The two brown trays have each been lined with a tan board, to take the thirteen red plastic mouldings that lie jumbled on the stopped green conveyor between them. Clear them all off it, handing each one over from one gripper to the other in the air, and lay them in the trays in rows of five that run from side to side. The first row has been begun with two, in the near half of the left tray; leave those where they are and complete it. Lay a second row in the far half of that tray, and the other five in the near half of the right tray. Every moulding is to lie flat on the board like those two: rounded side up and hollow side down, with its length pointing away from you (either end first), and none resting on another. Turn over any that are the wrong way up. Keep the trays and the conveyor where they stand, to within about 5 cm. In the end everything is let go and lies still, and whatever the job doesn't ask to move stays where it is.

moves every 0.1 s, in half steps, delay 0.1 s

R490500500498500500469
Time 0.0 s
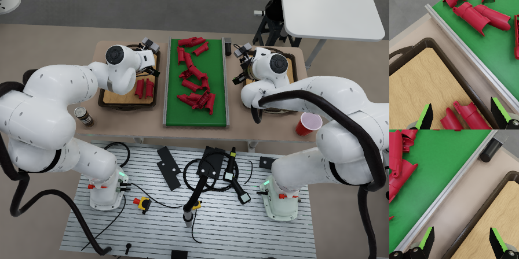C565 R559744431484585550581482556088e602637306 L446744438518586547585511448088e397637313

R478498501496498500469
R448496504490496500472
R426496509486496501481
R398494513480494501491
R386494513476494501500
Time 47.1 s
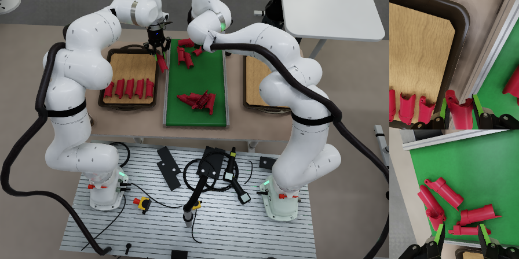C565 R502737477493597522488521403057e576664363 L454751462506596473595503531039e407658370

R466530582510504496500 L436524551490548492490
R478516551506502498500 L459512532494532494490
R485510533504502498500 L475506521496518498490
R494502510 L490500508498508500490
R498500502 L496496502
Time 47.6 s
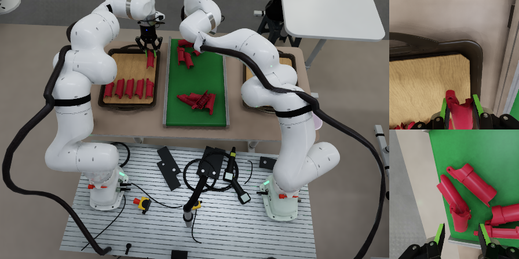C565 R496742492494595529486528405057e567683373 L442757471500594466600500500039e405670381

R498502496 L498496502
R500504498
R498504498
R498504496
hold
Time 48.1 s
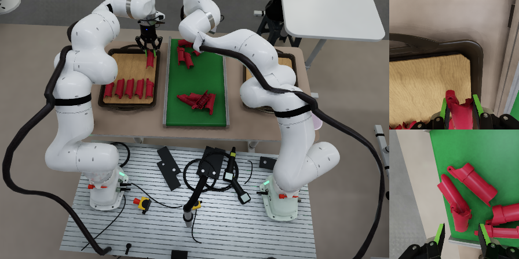C565 R496742492495595529486528405057e567684373 L442757472499594465600501499039e406671382

hold
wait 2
R500514504 L500510502502500498490
R502528510500498500500 L498522502
R501546518 L498538502
R499552520502498502500 L500544502502500498490
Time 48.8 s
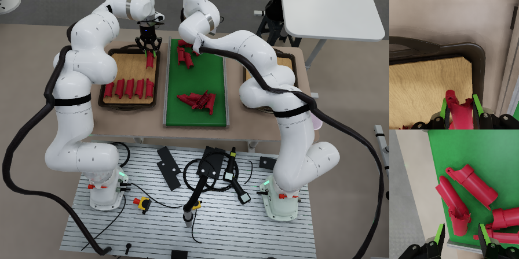C565 R496746493496596529487528405057e566686374 L441759472500594466600500499039e405671382

R499544516e498524510 L502538504
R499534512 L500530502
R500518508 L500516500
R498512508 L500512502
R498504506502498500460 L500508502
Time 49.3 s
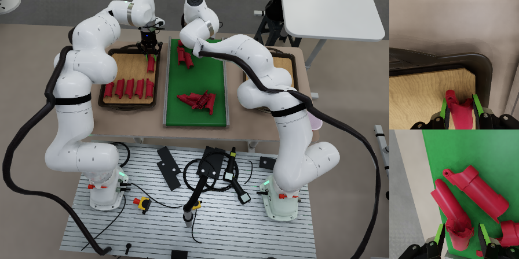C565 R496755496495595529487529405057e566691376 L442766472501594466600499499039e405672383

R500500502500498500460 L500504502
R500498500500500502460 L500502500500500500514
R500500500500500502460 L500502500500500500507
R500500500500500502460 L500502500500500500507
R498500500500500500460
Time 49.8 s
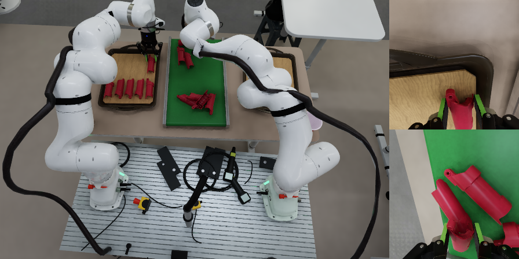C565 R497756496494595530488529405042e566691376 L442767472501594466600499499045e405672383

R498486498500500500460 L502486500
R500474498 L502470500
R502454490498500500490 L506444494500504496511
R501444480496498500490 L509432488500508492511
R498440448486488505490 L529420467501520480509
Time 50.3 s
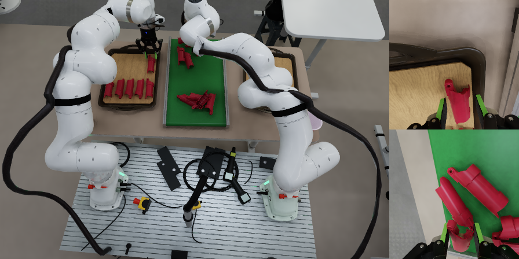C565 R496749495494595530488529405042e567688375 L443760472501594467600497497052e405669380

R498444422476482509490 L544416450503532470500
R503450394469476515490 L561408431508542460500
R503452382465472518490 L569406425512550453500
R500460370465468522490 L572408419514552451500
R500462372465468522490 L570410419516552451500
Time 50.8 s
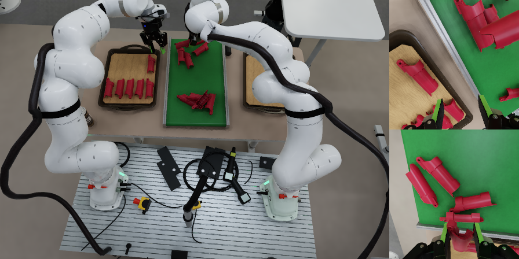C565 R495736475482598507503508400042e574673370 L455739460518593469589471465057e401656368

R500466374467470526490 L573414423520550453500
R500464376467472526490 L571414423522548455500
R499470396473478523490 L559428435522540461500
R500474414479480521490 L548440446519532467500
R498486446489488515490e509478478 L531464467513520479500
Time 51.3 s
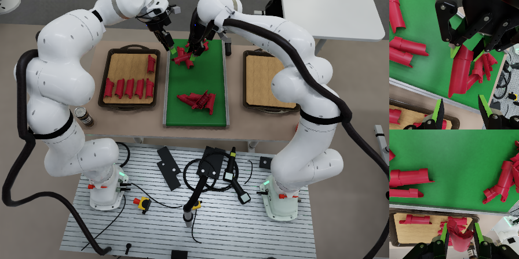C565 R495726441464588470532482407042e585659362 L475714440543586472544453423057e402643346

R502492466492494508490e503484482 L521478477507512488500
R501496486 L508492490504504494500
R500500494 L502498496
hold
hold
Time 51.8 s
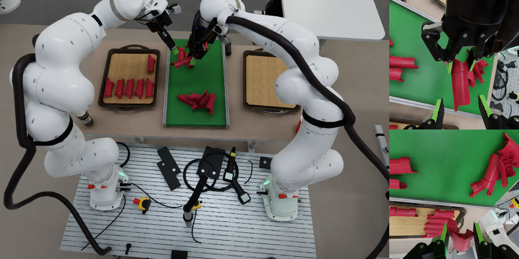C565 R495724435461585464537479410042e587656359 L478710436549583473534454418057e403641340

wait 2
L504514492498502500500
L507530486
L515550481500504498500
L521556481502502496500
L521548483
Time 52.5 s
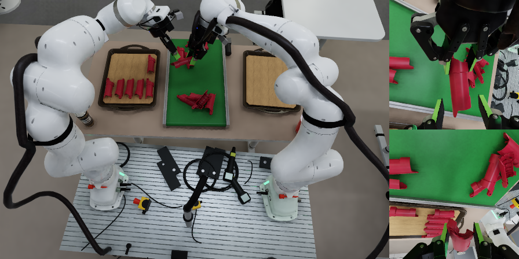C565 R495724435460585464537479410042e587656359 L481717433549583472532453418057e403641340

L517534487
L512518493
L510512496
L504506500500500500460
L502502500500500500460
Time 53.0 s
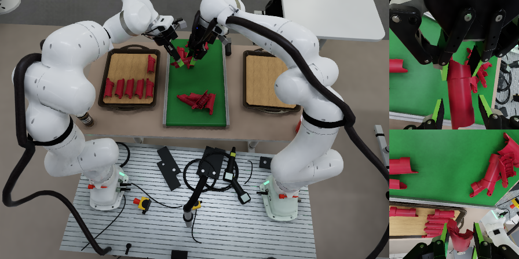C565 R495724435460585464537479410042e587656359 L484723431549582472532453418056e404641340

L502502500500500500460
L502502500500500500460
L500502500500500500463
L500502500500500500463
R500500500500500500515 L500502500500500500463
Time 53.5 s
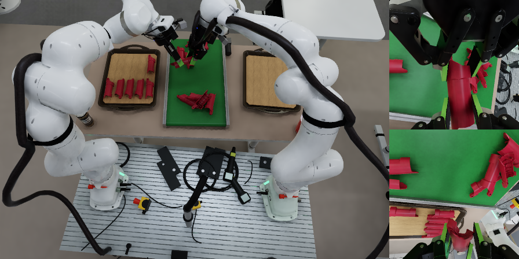C565 R495724435460585464537479410042e587656359 L484724431549582472532453418037e404641340

R500498500500500500515
R504490504500500500515 L488502501
R508482508500500500510 L476500499
R515472513 L464504502500496502490
R517468515 L462506504500492506490
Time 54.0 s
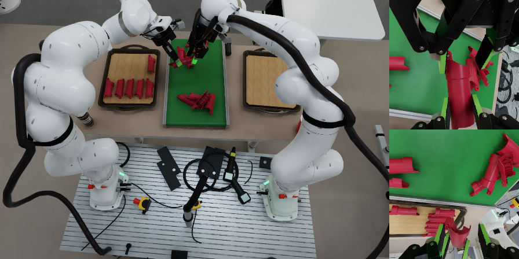C565 R496722436460585465537480409057e587656359 L481724431549583473533453418037e404641339

R515482527506496496500 L451520516501480516490
R514502537512494489500 L441532529503472524490
R506528554521490481500 L424546539507460530490
R505540564527486477500 L416552546509452532490
R504556580535482470500 L410556550513446531490
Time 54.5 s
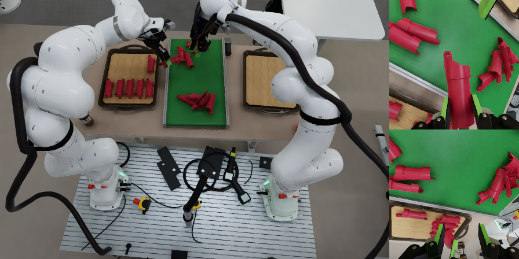C565 R499721445470591473541487410057e584660362 L466732438539591486560464429037e404640336

R506566590539480466500 L414554550515446529490
R504574596540480460500 L414556552517444525490
R502574594538480460500 L414556550519444523490
R504568588534480462500 L414554552523446519490
R506562582530482465500 L418554550523448517490
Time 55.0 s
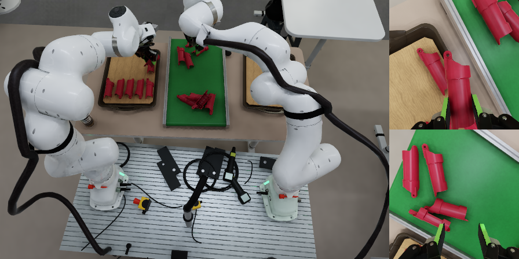C565 R500739466504600503556501417057e570674368 L444746452517597515593489466037e404639334

R505548566523488471500 L432544543521456511490
R500538554517490475500 L444536537518464509490
R504524534509494484500 L465520524514476505490
R505514524508496490500e482534503 L475514513508486504490
R504504510e496506500 L490504506504494502490
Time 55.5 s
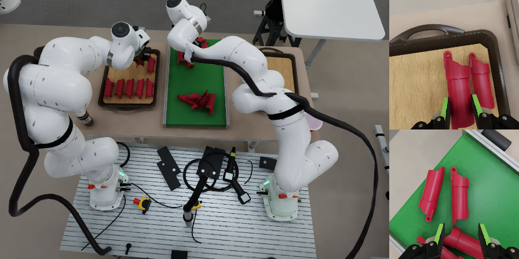C565 R500749480524595521565501424057e559690371 L430756460502594533600499497037e401640339

R504500506 L496500504
R504504500
R504504500
R504504500 L496500502
hold
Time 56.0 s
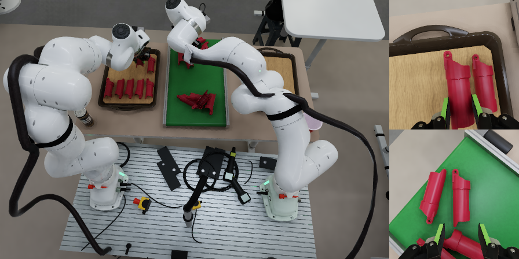C565 R501750480525594523566501424057e559691371 L429756461500594534600500499037e400641340

hold
hold
hold
hold
R504514504 L500510498
R506528506 L500522496498500500490
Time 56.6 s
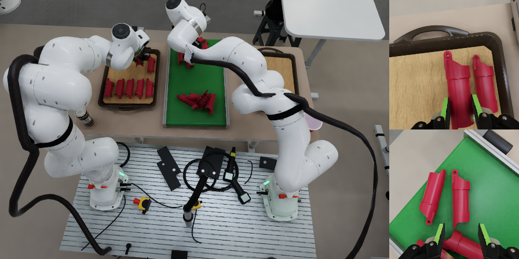C565 R501750481525594522565501424057e559691371 L429756461500594534600500499037e400641340

R506546508 L500538496
R506554508 L502542498500500500490
R506546506 L502538498
R504538508 L502528500
R502520506 L500516500
